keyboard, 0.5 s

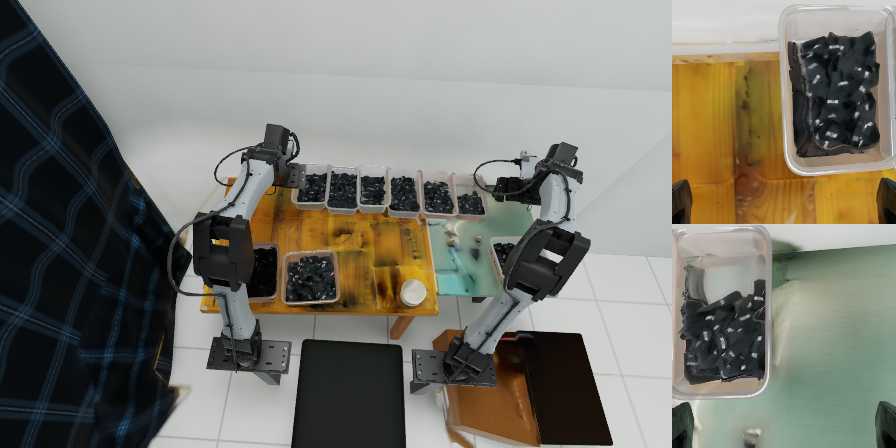R 515 814 594, -1 88 48, 100 5 -7, 89. L -138 805 635, 6 87 49, 100 -3 -6, 89. Camera 969, 1 86 52, 100 -1 0

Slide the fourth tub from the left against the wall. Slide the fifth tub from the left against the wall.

R> f1 s1 L> s1
